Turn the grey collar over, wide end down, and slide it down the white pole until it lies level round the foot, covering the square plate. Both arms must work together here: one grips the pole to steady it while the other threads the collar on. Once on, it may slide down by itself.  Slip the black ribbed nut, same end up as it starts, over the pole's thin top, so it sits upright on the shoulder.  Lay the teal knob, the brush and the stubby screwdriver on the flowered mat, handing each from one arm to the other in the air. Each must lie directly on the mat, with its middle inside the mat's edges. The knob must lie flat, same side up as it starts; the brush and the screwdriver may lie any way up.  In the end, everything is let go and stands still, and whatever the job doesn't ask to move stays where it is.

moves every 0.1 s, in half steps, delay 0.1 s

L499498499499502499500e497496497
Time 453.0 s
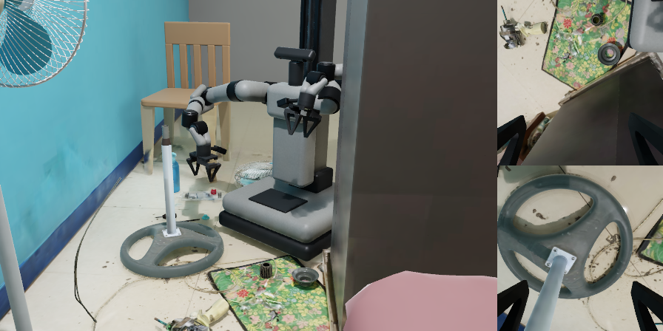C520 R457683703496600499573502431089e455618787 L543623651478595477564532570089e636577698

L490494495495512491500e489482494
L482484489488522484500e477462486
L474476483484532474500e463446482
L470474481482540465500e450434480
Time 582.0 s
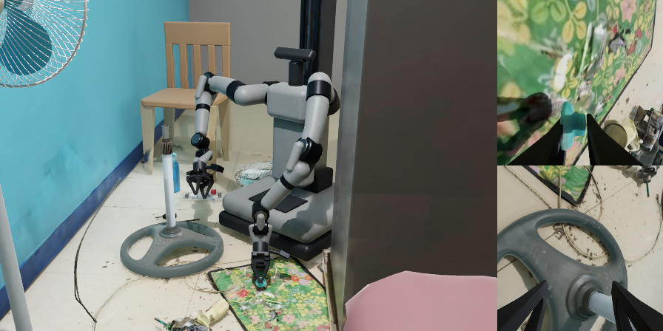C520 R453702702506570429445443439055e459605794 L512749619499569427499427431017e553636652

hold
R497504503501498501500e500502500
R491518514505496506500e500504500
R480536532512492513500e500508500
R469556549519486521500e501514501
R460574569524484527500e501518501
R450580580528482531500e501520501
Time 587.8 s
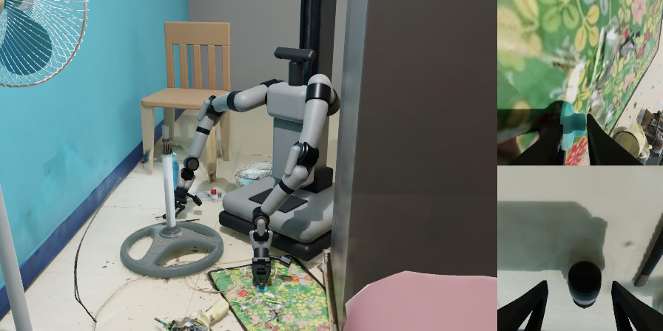C520 R412754768462592493522501402055e464631796 L513754618500567426497426433017e550641656

R500510497 L497504505
R500510497 L497504505
R501508499 L497504505
R503506497 L500504506
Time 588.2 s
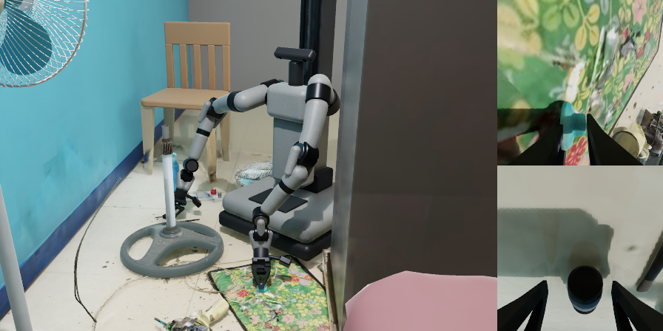C520 R412756768462592493522501402055e464633795 L513754618500567426497426433017e550641656

R503502497 L500504506
R503502497 L500502506
R503502497 L500502506
R503502497 L498502504
R504502499 L498502504
L500502503
L500502503
R503500497499500499460 L501502504503500500514
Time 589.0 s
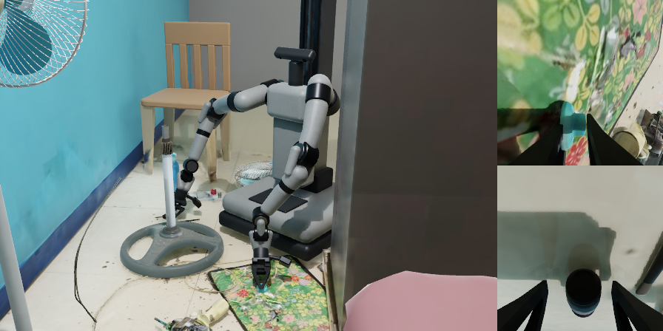C520 R412756768462592492522501402055e465634795 L513754618500567426497426433017e550641656

R503500495499500499460 L500502506503500500507
R502500496500500497460 L498502504501500501506
R502500496500500500476
R508482490497500497476 L493482519504496502500
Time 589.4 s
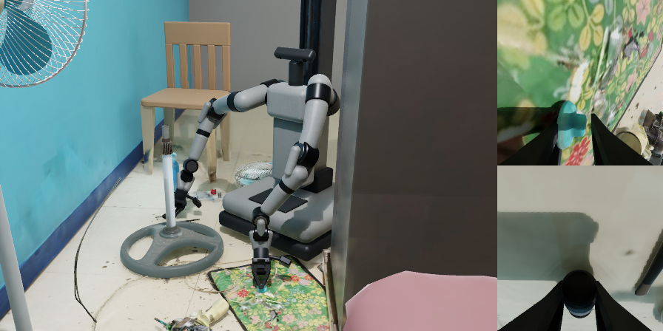C520 R412756768463592492522501402025e464633795 L513755619500568427498427432024e550640655

R512464484496498496476 L488462540510492502500
R520448468493496490490 L473446554521484503500
R519438456489494488490 L464436541527478503500
R522434440485492484490 L461436535528476501500
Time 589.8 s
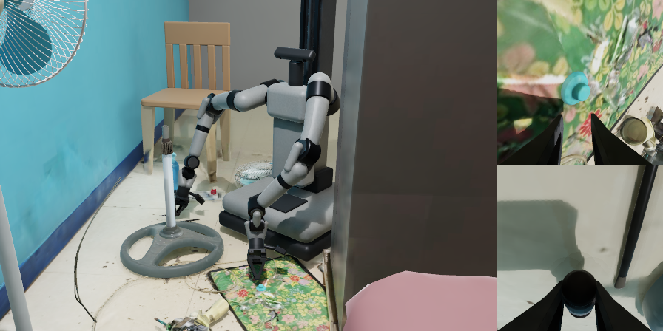C520 R417751764468594488524496403025e463627796 L508749630503577437504437423024e551636652

R527440441485492484490 L467444535528478501500
R531444442485492484490 L465448539531478502500
R534444440485492481490 L464448541532478503500
R533444438485492481490 L464448538532478503500
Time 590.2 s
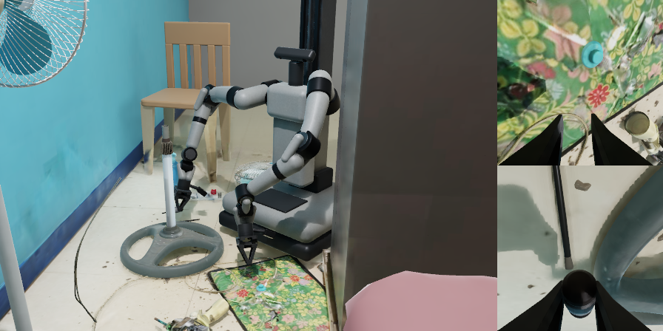C520 R424740752481596477529483406025e460618795 L501739638511589456519455413024e550629649

R532444437484492482490 L465450539532478503500
R536446438484492482490 L465450539532478503500
R537446440484492482490 L464448538532478503500
R537446437485492484490 L464448538531480502500
